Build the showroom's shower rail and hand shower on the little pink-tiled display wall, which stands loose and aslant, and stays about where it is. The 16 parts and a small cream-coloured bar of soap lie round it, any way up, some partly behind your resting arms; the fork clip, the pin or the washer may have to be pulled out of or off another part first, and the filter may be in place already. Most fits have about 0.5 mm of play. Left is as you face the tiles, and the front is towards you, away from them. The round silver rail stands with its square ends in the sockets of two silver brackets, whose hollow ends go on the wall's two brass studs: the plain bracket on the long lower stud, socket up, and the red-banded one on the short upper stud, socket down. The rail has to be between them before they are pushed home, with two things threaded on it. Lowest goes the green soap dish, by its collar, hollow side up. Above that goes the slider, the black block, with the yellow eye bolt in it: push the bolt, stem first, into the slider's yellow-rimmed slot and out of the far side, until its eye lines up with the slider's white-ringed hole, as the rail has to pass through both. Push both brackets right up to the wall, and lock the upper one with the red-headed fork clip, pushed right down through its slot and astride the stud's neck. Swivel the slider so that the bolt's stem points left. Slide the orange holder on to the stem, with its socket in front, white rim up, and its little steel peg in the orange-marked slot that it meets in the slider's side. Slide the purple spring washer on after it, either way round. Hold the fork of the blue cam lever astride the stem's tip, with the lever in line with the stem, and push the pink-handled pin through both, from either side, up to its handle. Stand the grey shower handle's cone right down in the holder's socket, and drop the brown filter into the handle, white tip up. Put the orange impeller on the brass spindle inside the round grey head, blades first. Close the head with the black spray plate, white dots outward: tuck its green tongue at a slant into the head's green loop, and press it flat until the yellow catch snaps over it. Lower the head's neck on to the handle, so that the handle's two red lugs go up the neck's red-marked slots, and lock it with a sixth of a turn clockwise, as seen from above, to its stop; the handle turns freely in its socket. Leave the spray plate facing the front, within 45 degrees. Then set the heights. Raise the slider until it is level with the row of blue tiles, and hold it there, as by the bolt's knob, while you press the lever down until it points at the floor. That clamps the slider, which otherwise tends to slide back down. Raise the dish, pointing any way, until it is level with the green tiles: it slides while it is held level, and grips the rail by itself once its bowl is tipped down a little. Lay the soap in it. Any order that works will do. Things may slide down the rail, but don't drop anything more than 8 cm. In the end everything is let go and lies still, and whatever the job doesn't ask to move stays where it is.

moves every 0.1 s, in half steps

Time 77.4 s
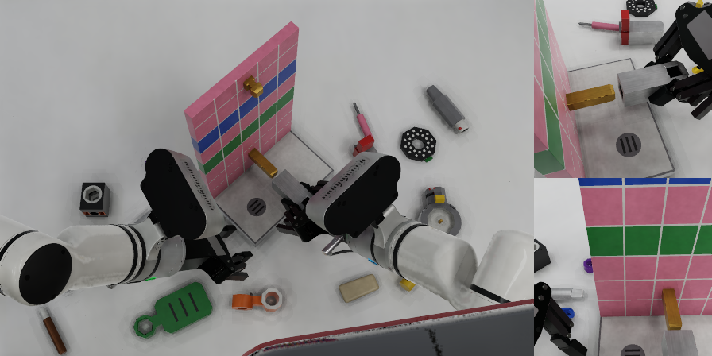C569 R509697319451571550572500570024e593621249 L491700303549583527552497415033e422602247

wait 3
R498500502
R497500504
R495500503
R495498503
R494498501
R494498501
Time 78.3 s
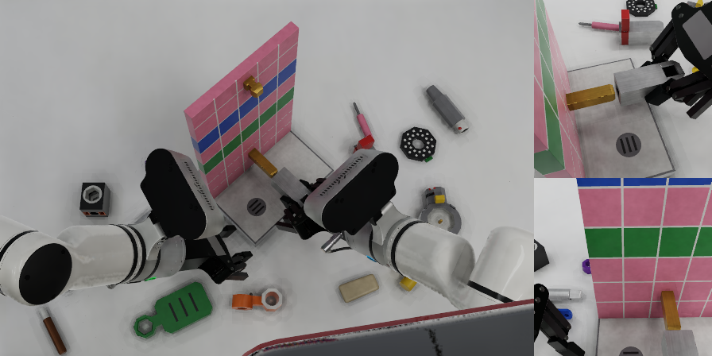C569 R509697320451571550571500570024e593621250 L491700303549583527552497415033e422602247

R494500501e502496514
R495500503e503496517
R499498504
R499498504
R496498501
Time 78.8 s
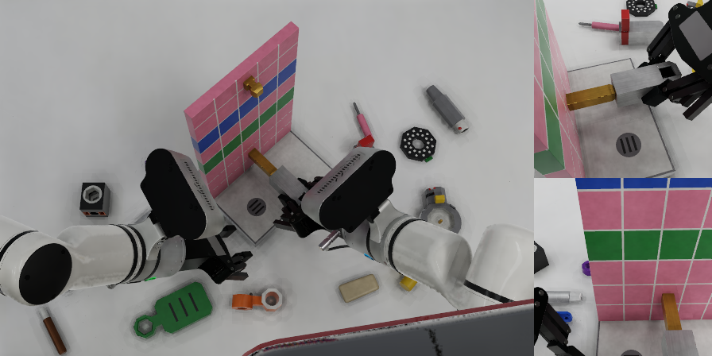C569 R508697320451571550571500570024e593620253 L491700303549583527552497415033e422602247

R496500501
R496500501
R493498503
R493498503e501496516
R496500501e503494517
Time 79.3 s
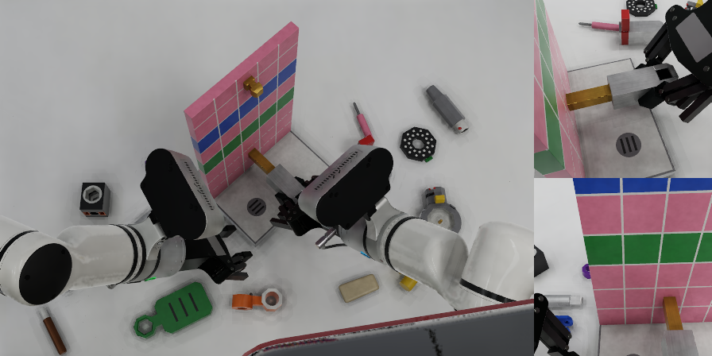C569 R507697321451571550572501569024e592620254 L491700303549583527552497415033e422602247

R499500504
R497500504
R495500503
R495500503
R495500503
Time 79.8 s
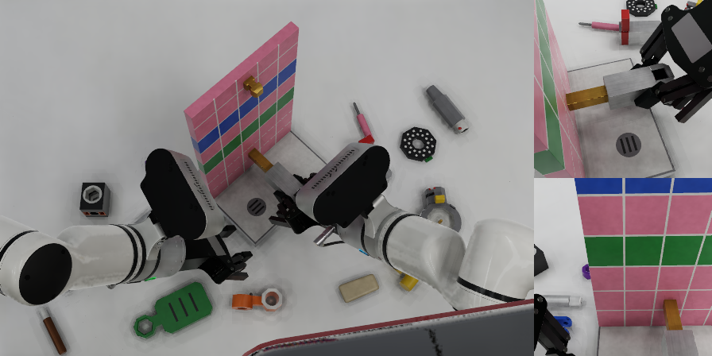C569 R507697321451571550571500570024e592620256 L491700303549583527552497415033e422602247

R495500503
R495500505
R495500503e499494516
R495498503e501494516
R497500506
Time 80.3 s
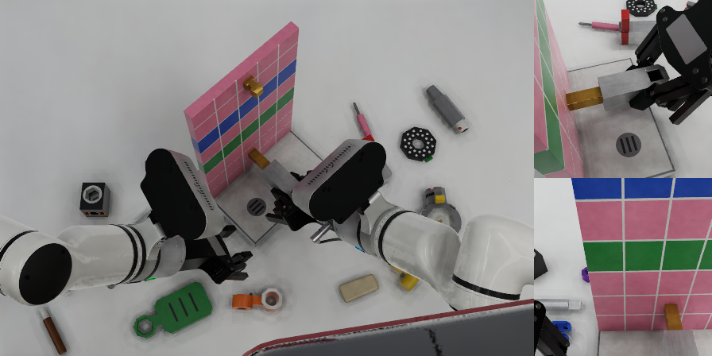C569 R506697322451571550572500570024e592619258 L491700303549583527552497415033e422602247

R497500504
R497500504
R495500503
R495500503
R495500503
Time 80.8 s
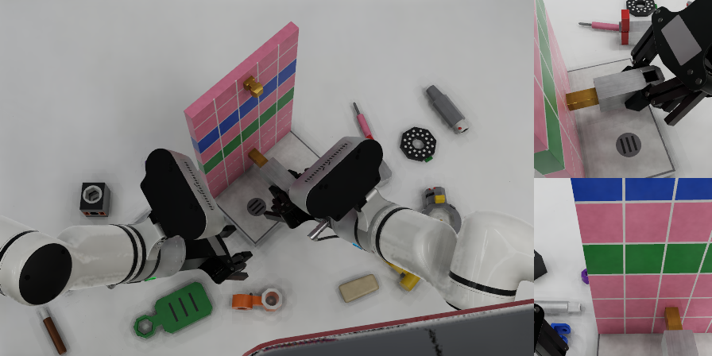C569 R505697323451571550571500570024e591619259 L491700303549583527552497415033e422602247

R495500505e497494516
R495500503e499494516
R497498504
R497500504
R495500503
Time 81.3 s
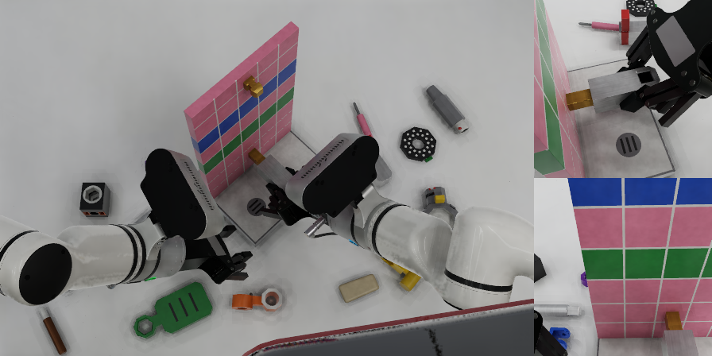C569 R504697324451571550571500570024e591618262 L491700303549583527552497415033e422602247

R497500504
hold
hold
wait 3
R500500500500502500514
R500500500500502500512
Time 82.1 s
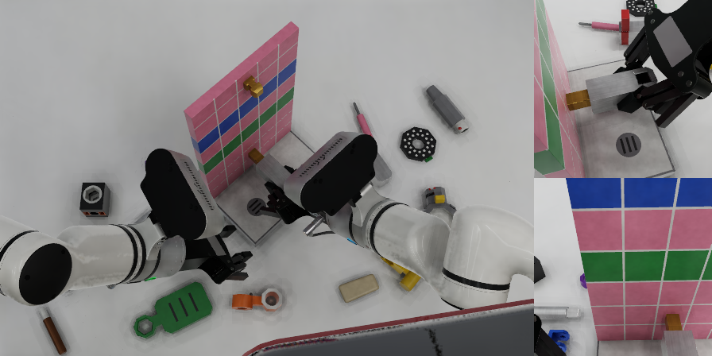C569 R504697324451571551572500570029e590618262 L491700303549583527552497415033e422602247

R500500500500500500510
hold
hold
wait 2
R503496496 L488500498502498498500
R505492495 L476500496
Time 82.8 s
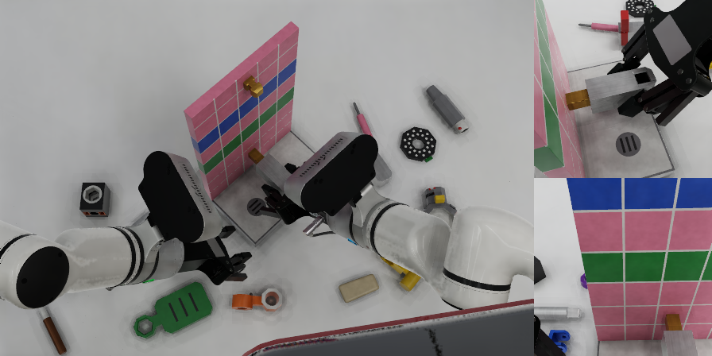C569 R504696324451571551572500570035e591618262 L490700303549583527552497415033e421602246

R507492493 L466500494502496498500
R507492493 L468498499502494498500
R507492493 L468498495
R507492493 L468496497503496496500
R509492493 L468498497503496496500
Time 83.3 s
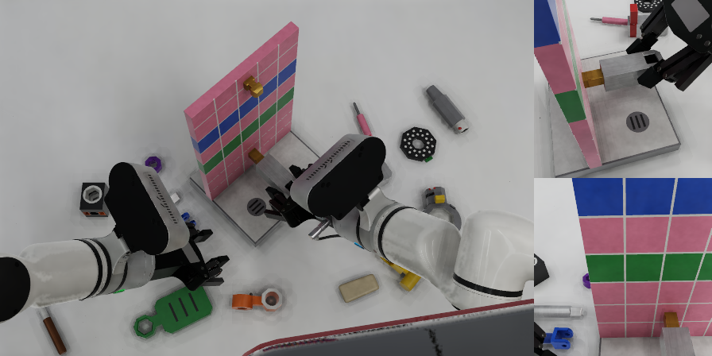C569 R506694322451571551572500570035e593618261 L483700302550581531554499416033e417602240

R507494495 L476502496
R505496497 L476500498500496498500
R505496495 L472498497
R505494495 L464502494500494498500
R505494495e511494508 L467500492502494498500
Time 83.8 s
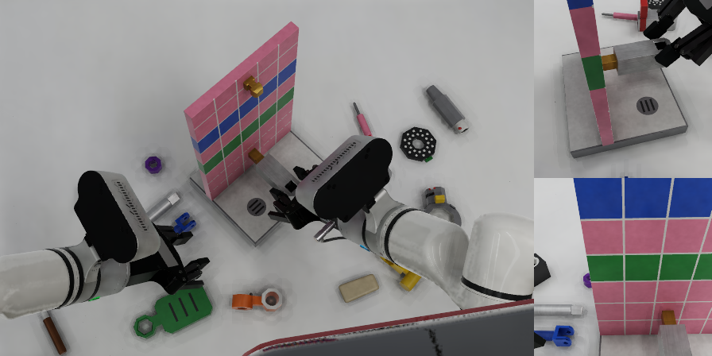C569 R507693321451571551572500570035e595617260 L477700301551580533556499417033e415602235

R505494495e511492508 L465502492500494498500
R507492497 L466500494500496498500
R505492497 L468500495500494498500
R505496497 L477500494
L477500494500496498500
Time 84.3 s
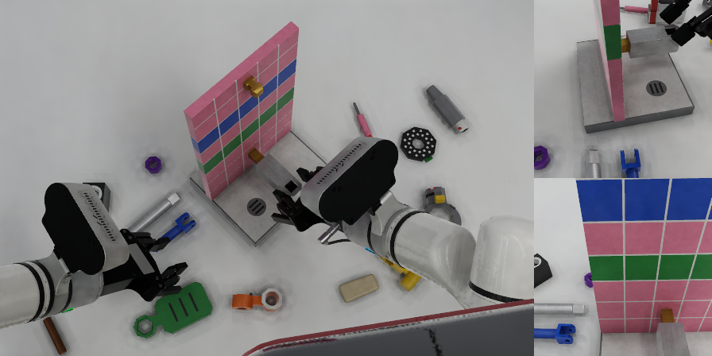C569 R508691320451571551572500570035e597616261 L470700300551578536558499419033e414603230

L472498495
L467502492500496498500
L466500494502496498500e503508472
L469500493500494498500
L473502489501496496500
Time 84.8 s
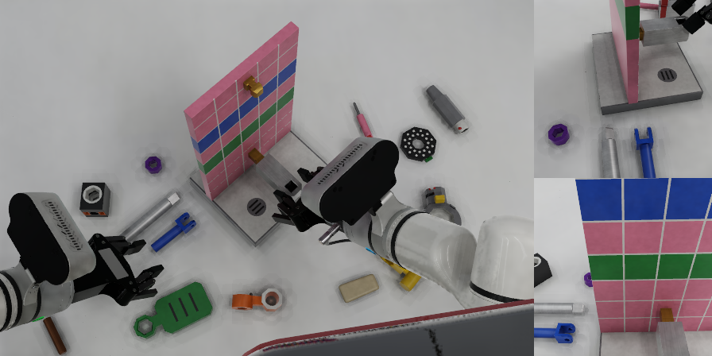C569 R508691320451571551572500570035e597616261 L463699299551577539560500420033e414604224

L471500491503496496500
L481500495
L483500495
L476498496500496498500
L468500495501494496500
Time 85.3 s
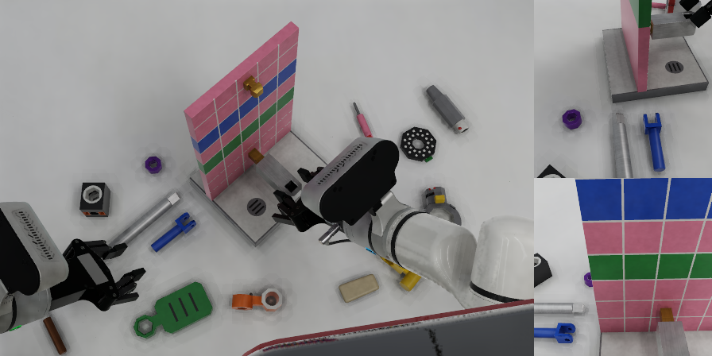C569 R508691320451571551572500570035e597616261 L457699297551575541562500422033e414604221

L469500493
L471500493500496498500
L475498494503496496500
L471500493
L481500495
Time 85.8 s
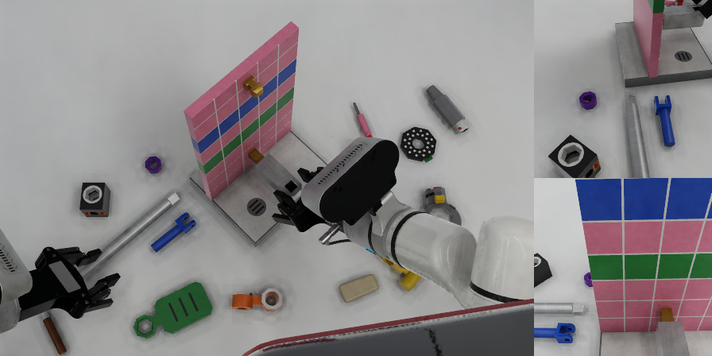C569 R508691320451571551572500570035e597616261 L450699296552574543564500423033e415605219

Re502494511 L484498497500498498500
Re502494511 L482498499502498498500
R499496504 L480500497
L485500495500496498500
L486498498
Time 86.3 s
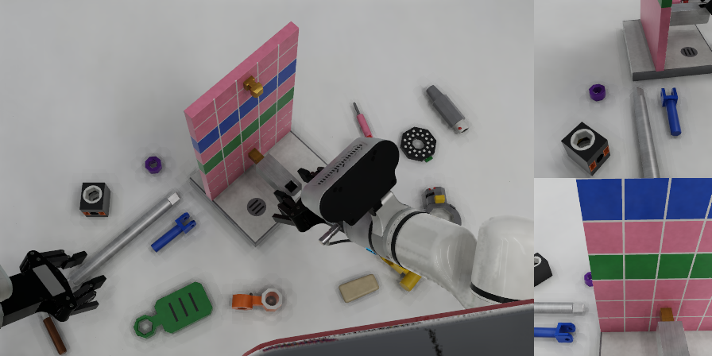C569 R508691320451571551572500570035e597616262 L445699295551573545566500425033e415605219

L488498498500498498500
L488498498
L490498500502498498500
L492498501
L492500499
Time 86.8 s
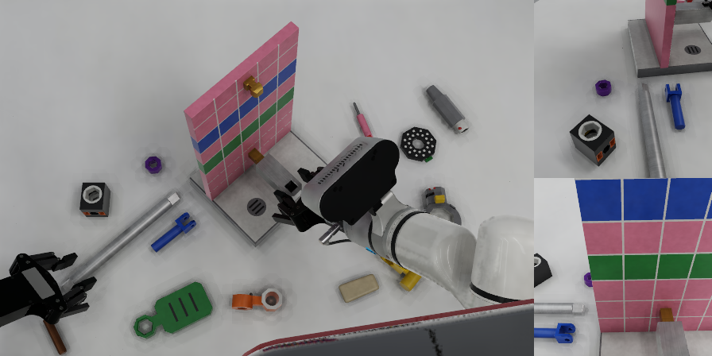C569 R508691320451571551572500570035e597615262 L442699294552572546567500425033e415605219

L492498499
L494498501
L493498503502498498500
L492498501
L496498499
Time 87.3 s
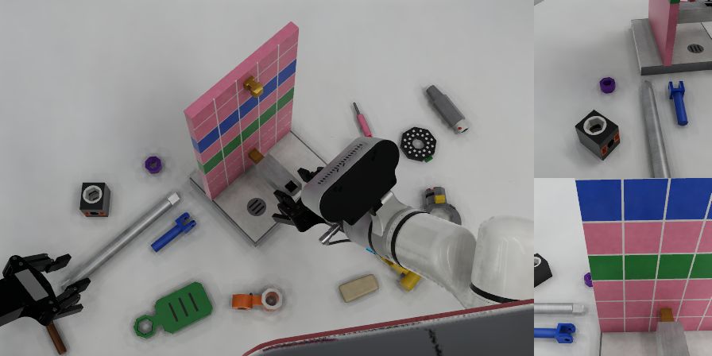C569 R508691320451571551572500570035e597615262 L441699294552571547567501426033e415605219

L496498499
L494498501
L494498501
L494498501
L494498501
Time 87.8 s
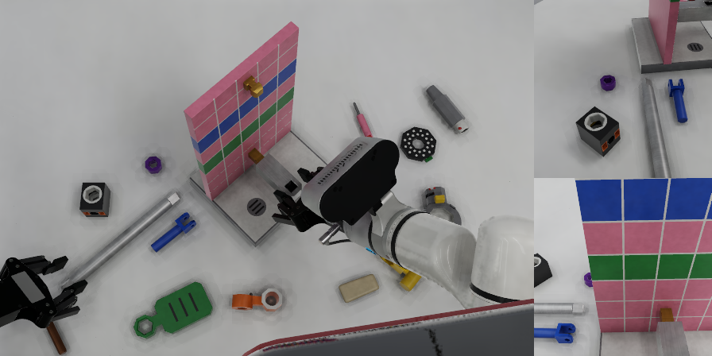C569 R508691320451571551572500570035e597615262 L440699294552571547567500426033e415605219

L493498503
L493498503
L493496503500498498500
L496496501
hold
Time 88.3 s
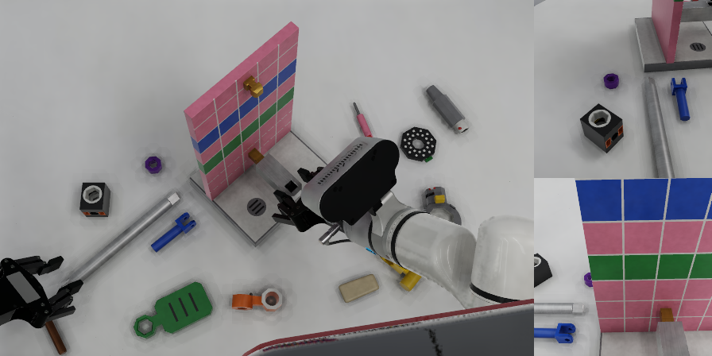C569 R508691320451571551572500570035e597615262 L439699294552571548568500427033e415605220

hold
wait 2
L507500509
L515502517
L525504522
L527504521
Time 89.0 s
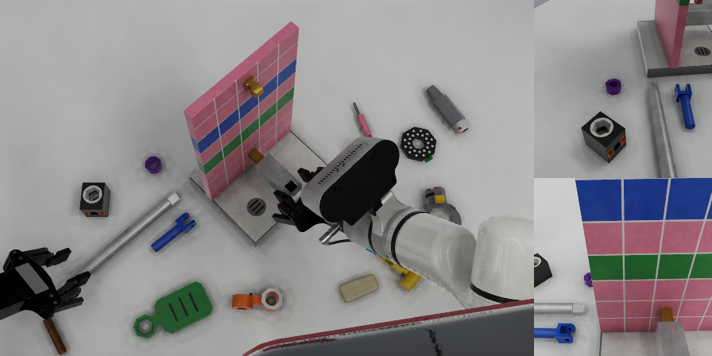C569 R508691320451571551572500570035e597615262 L441700297552571548568500427033e416606221

L525504520502502500500
L525504520
L520504515
L520506515
L520508515
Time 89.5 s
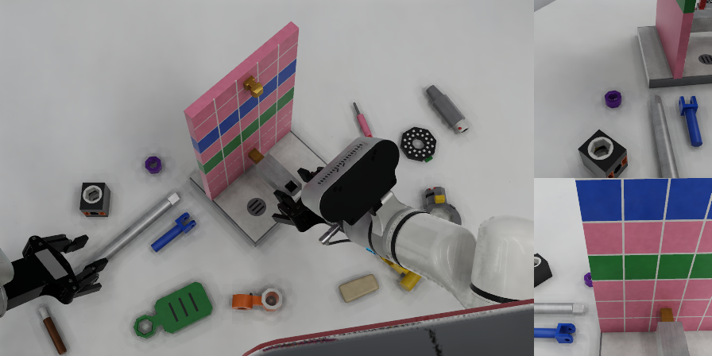C569 R508691320451571551572500570035e597615262 L446701301552571548568501426033e418607224

L520510514
L518510513
L516510513
L516508513
L512508510
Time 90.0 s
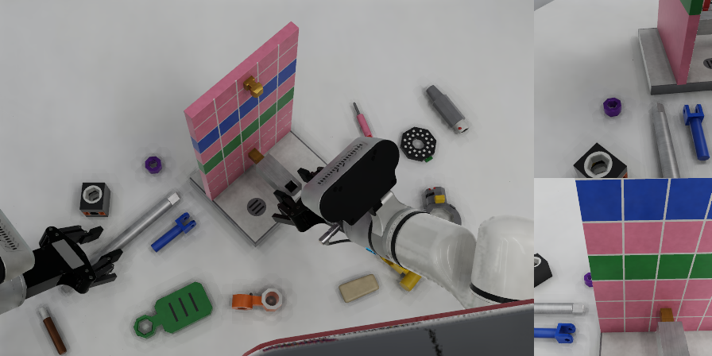C569 R508691320451571551572500570035e597615262 L450703304552571548568500426033e420609227

L511508508
L509510506
L509508508
L509506508
L507506507
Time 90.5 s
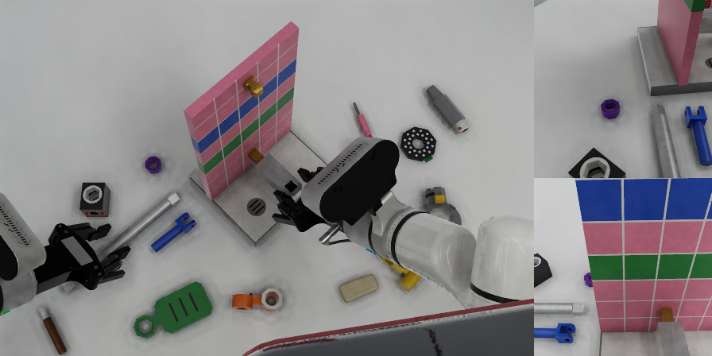C569 R508691320451571551572500570035e597615262 L451705306552571548568501426033e422610229

L505506505
L507506505
L507504505
L506502503
L506502503
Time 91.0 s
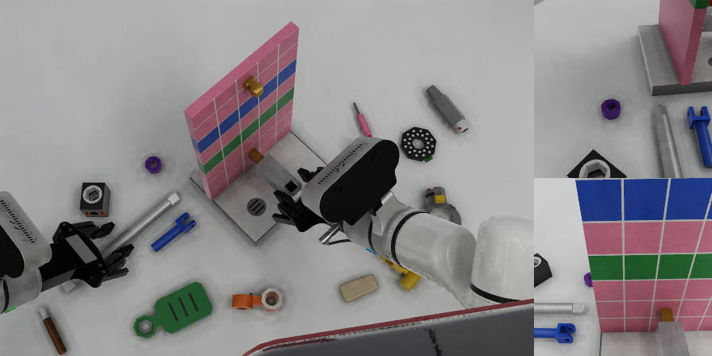C569 R508691320451571551572500570035e597615262 L452706307552571548568501426033e423610231

L506504503
L505504505
L505504505
L506502503
L506502503
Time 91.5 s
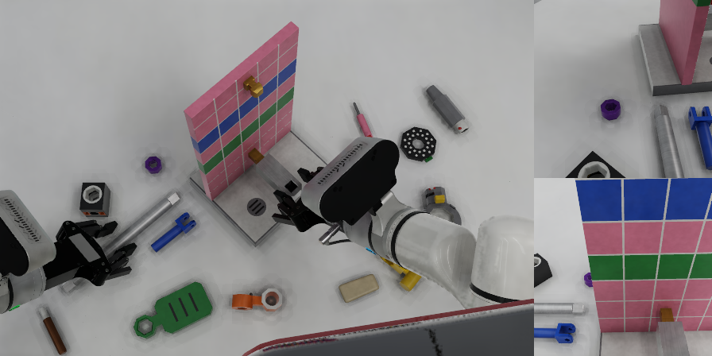C569 R508691320451571551572500570035e597615262 L453707307552571548568501426033e424611232

L506504503
L506504503
L506502503
L506502503
L506504503
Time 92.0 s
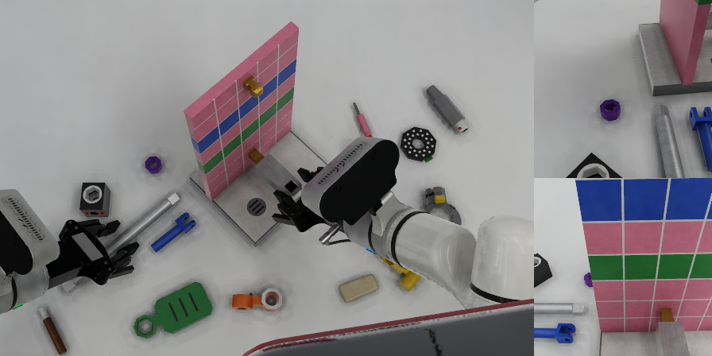C569 R508691320451571551572500570035e597615262 L453708308552571548568501426033e425611234

L506504503
L506500503
L504500503
hold
hold
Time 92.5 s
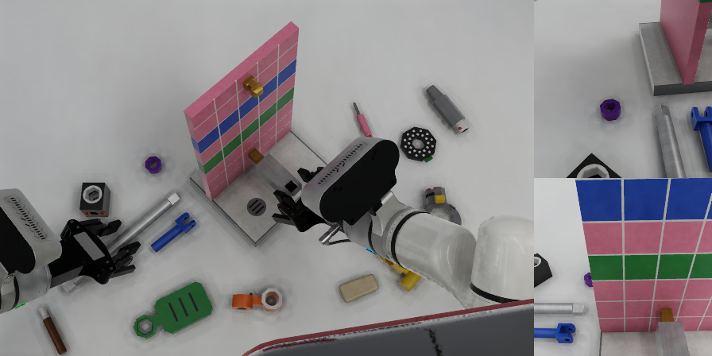C569 R508691320451571551572500570035e597615262 L454708308552571548568501426033e426611234

hold
hold
L502498500502500500467
L500498500502500500467
L498502498500500500479
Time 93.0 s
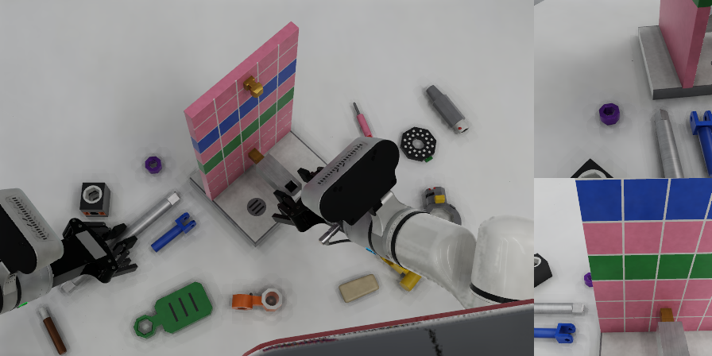C569 R508691320451571551572500570035e597615262 L454707308552570549568501426015e426611234

L496502497500500502485
L498502500500500502485
L496502497500500502485
L496502497
L496502497
